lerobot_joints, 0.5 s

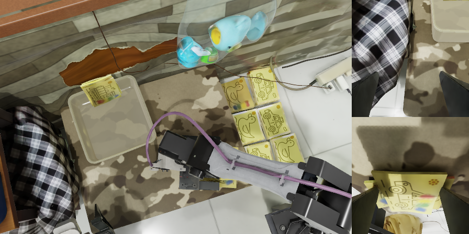R joints 47 110 69 -50 0 -21, 211 -100 17, -1 -1 -100, 93 -36 -1, 87. L joints -55 22 15 -29 -53 -30, 196 251 120, 94 7 -35, 8 -100 0, 87. Camera 180 14 948, 20 -7 -98, -31 -95 0
{"right_j1.pos": 47.2, "right_j2.pos": 109.7, "right_j3.pos": 68.9, "right_j4.pos": -50.0, "right_j5.pos": 0.1, "right_j6.pos": -21.3, "right_grip.pos": 99, "left_j1.pos": -54.7, "left_j2.pos": 21.9, "left_j3.pos": 15.2, "left_j4.pos": -29.2, "left_j5.pos": -53.5, "left_j6.pos": -30.1, "left_grip.pos": 100}

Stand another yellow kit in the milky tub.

{"right_j1.pos": 47.0, "right_j2.pos": 110.3, "right_j3.pos": 69.1, "right_j4.pos": -49.5, "right_j5.pos": 0.2, "right_j6.pos": -21.5, "right_grip.pos": 79, "left_j1.pos": -54.7, "left_j2.pos": 21.9, "left_j3.pos": 15.2, "left_j4.pos": -29.2, "left_j5.pos": -53.5, "left_j6.pos": -30.1, "left_grip.pos": 100}
